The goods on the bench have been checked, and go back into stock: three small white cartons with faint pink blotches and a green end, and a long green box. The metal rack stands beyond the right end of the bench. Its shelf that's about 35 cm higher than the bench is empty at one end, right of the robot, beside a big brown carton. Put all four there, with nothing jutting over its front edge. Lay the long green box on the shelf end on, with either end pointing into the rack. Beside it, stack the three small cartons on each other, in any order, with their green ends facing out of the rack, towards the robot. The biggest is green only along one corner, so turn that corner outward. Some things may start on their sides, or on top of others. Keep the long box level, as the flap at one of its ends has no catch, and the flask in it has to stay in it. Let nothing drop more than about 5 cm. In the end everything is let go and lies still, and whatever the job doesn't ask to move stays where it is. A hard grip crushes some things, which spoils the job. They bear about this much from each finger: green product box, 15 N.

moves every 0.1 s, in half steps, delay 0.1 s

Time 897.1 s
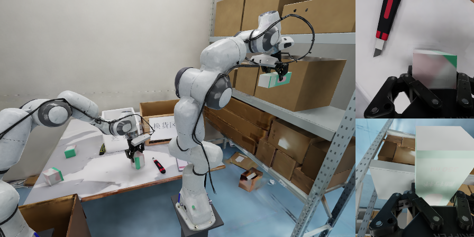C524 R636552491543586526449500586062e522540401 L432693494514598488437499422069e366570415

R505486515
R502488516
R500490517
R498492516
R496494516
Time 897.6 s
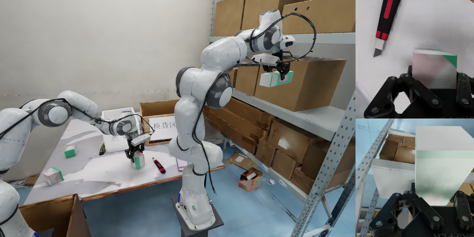C524 R638551491544586525450500587062e523540403 L432693494514598488437499422069e366570415

R495496513
R492498510
R493500506
R493500501
R496500499
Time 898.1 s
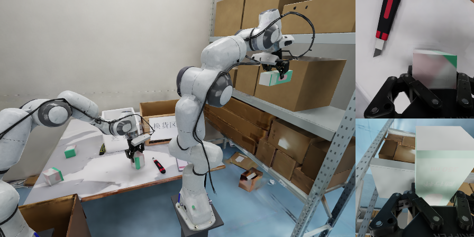C524 R637550493543586525450500586062e523539404 L432693494513598488437499422069e366570415

hold
hold
R500502496
R500502496
R500502496
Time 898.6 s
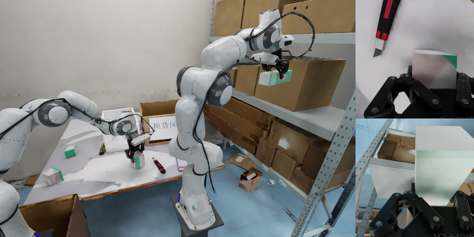C524 R637550493543587526449500586062e523539404 L432693494513598488437499422069e366570415

R500502496
R500502496
hold
hold
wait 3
R510512491500504500500 L500500500500500500520
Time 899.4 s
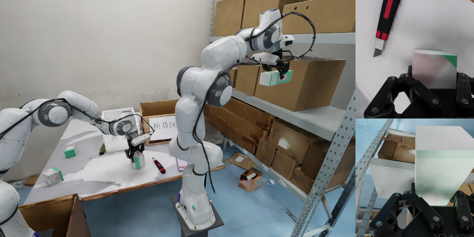C524 R637550492543587526449500586062e524539404 L432693494513598488437499422069e366570415

R522524483500508500500 L500500500500500500520
R542542472500512500500 L500500500500500500520
R557556465500516500500 L500500500500500500514
R550544477501514498500
R560544485501514496500 L499506497
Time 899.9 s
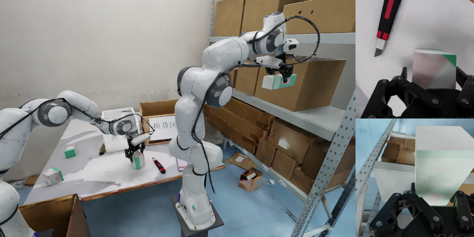C524 R643557487542588523453499588062e524539404 L432692494514598488437500422088e366570415

R571544494500514496500 L499506497
R578544499500514496500 L498506499
R591548509500514496500 L500504500
R600548519500512496500
R606546526500512496500
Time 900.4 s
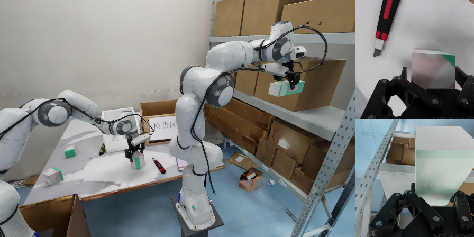C524 R653565484544587522458498591062e527539407 L431693494513598488437499422088e366570415

R585532524497508497500
R590524528495506496500 L499486504
R595520532496506494500 L498470506
R606520536496506494500 L495456507
R591516530496504494500 L496458505
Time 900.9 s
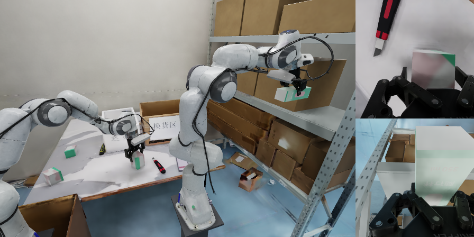C524 R666572487544587521461497592062e533539417 L431691494513598488437499422088e365569414

R595518532494504493500 L493440506
R600518536494504493500 L489426506
R607520539496504494500 L486412507500502500500
R592516533494504493500 L489426506
R598518535492504493500 L471432503502506501500
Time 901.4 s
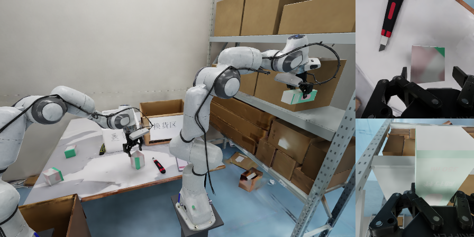C524 R678577491543588521462496593062e542542430 L429680496513599489438499422088e363564411

R598520540494504493500 L450442501502510501500
R606520543494502493500 L432444498502512501500
R592516535494502493500 L437456496502512501500
R593522536491502494500 L428462492502514501500
R592524539493502495500 L423470488502516501500
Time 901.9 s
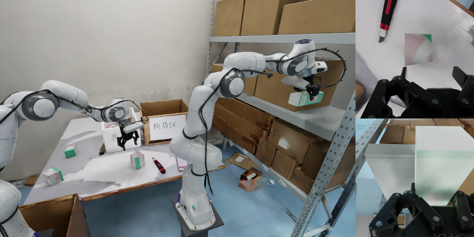C524 R692581496545587520464497593062e552549441 L419671497512599489434500425088e358559407

R595528543494502498500 L413472486503518503500
R582524537494500498500 L425478487501514503500
R584528538493500497500 L421478488503514503500
R585528541493500497500 L417480486504516501500
R589530542494500498500 L408482487504518501500
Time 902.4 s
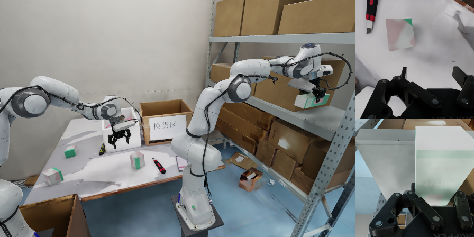C524 R705586500546587520464498593062e565559448 L405668496509599489429499430088e353554403

R576526537 L425484489504516501500
R575534534 L421486494504516501500
R570542535 L419486498506516502500
R565546537499502493500 L410488498506518502500
R550540531499504493500 L434490499504514500500
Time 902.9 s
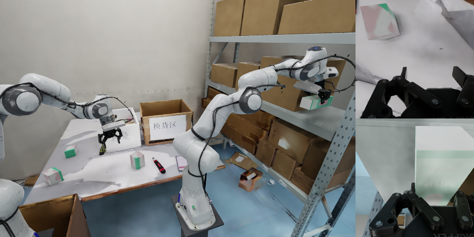C524 R716590504545587519463499593062e580574450 L389666495507599489423498436088e349551400

R533532524500506494500 L461490500504510500500
R513518520499506497500 L487492499504506500500
R501506518 L502492501504506500500
R496502516 L504494501505504498500
R497506512 L505494504505504498500
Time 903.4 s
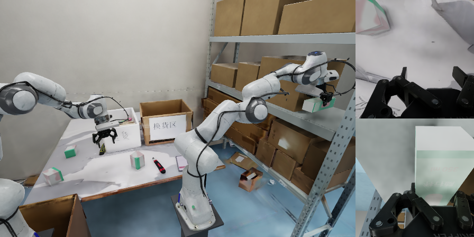C524 R720593506548586519463500593062e587584450 L383666494506599489421498438088e347550398

R503510510 L505494504
R505512504 L504494501
R506508500 L504496500
R503504497 L502500501
R501498496
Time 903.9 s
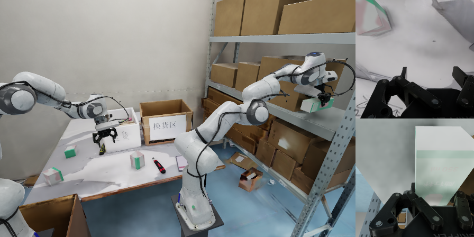C524 R720595508548586519465499594062e588587450 L384665495506599491420500439088e347549397

R500494496
R499494497
R498498499
R498498499
L504500500
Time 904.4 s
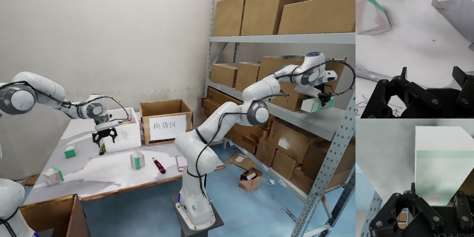C524 R721594507549585518465501594062e588587449 L383665495506599491420500439088e347549397

L504500500
hold
hold
hold
hold
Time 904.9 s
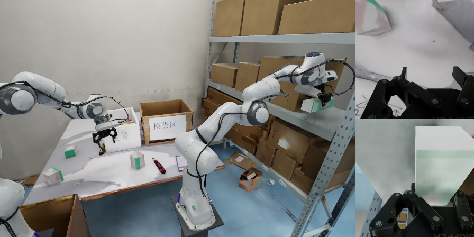C524 R721594507549585518465500594062e588587449 L384665495507599491421500439088e348549397

hold
hold
R498504499
R498504499
hold
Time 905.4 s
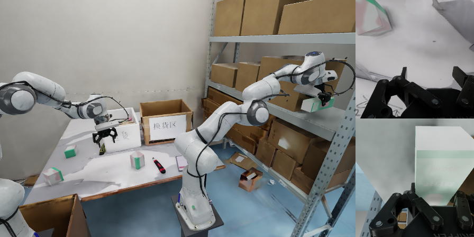C524 R720594507549586518465500594062e588587449 L384665495507599491421500439088e348549397

hold
hold
hold
hold
hold
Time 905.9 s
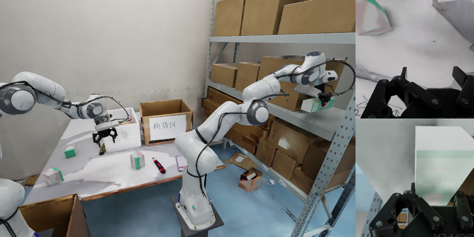C524 R720594507548586518465500594062e588586450 L384665495507599491421500439088e348549397

hold
hold
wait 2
R504516500 L478502511500504500500
R507534499 L456504517499506502500
R508544501499500502500 L430508528501510503500
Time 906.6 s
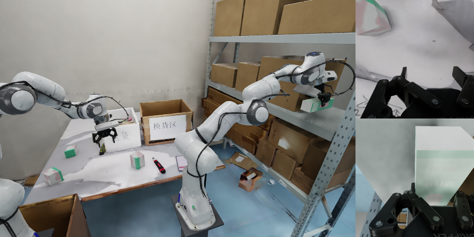C524 R720596507548586518465500594062e587585450 L382665495507599491420500440088e347549397

R504550500e467458517 L415510535501510503500
R500544496e473466513 L414510537501510503500
R500532494 L411512539503512503500
R501524492499496502500e488484504 L412514542503512503500
R503520493e496492500 L409516543502514505500
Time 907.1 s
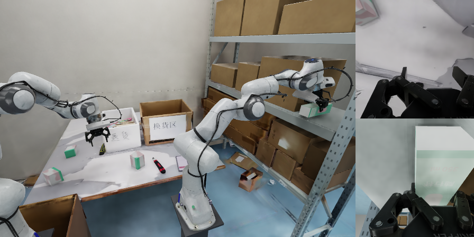C524 R721605508546587517466499594062e584581453 L367666500506599492416501446088e344550398

R507510492 L431514537502510505500
R509508495 L429514538502510505500
R509506499 L423514540503512508500
R508506501 L409514543503514508500
R506506502 L425512537503510508500
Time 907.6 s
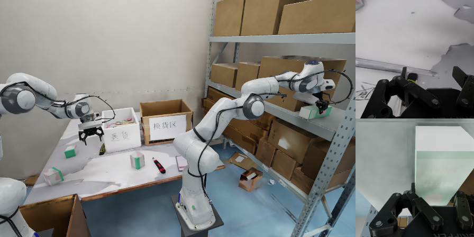C524 R721607507546587517466500594062e583580453 L354667505506600493413502451088e341551401

R506506502 L422514538504510506500
R506506502 L419514541503512508500
R506506502 L409514543503514508500
R506506502 L425514537501512507500
R506506502 L420514539501512507500
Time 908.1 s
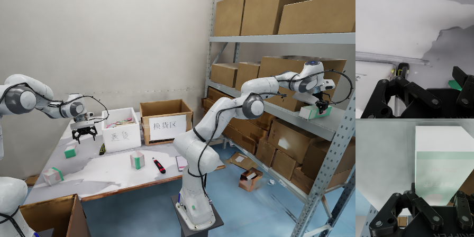C524 R721607507546587517465500594062e582580453 L340668511505600495410502457088e338554405

R504506501 L417516540501512507500
R504506501 L407514542503514508500
R502506501 L424512534501510507500
R502506501 L420514537501510507500
R502504501 L416514537501512507500
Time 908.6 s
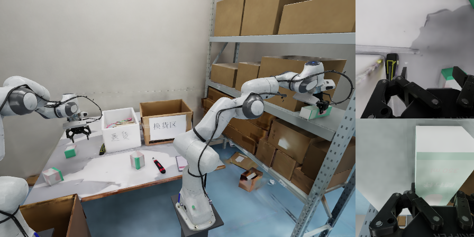C524 R722607507546587518464499593062e582580453 L327670516504600496407502462088e334557408

R502504501 L406514542501514507500
R502504501 L421514535501510507500
R502504501 L419514536501510507500
R502504501 L421514535501510507500
R502504501 L421512535501512507500
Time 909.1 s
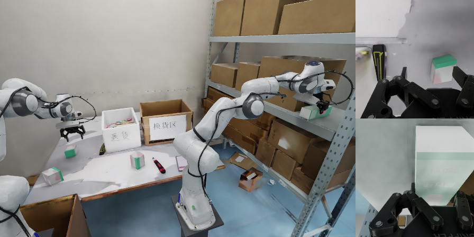C524 R722607507546587518464499593062e582579453 L314671521503600499405502468088e330560412

R502504501 L425512532500510506500
R502504501 L443512524500508506500
R502504501 L453510520498506506500
R502504501 L459510516498506506500
R502504501 L462508515498506506500
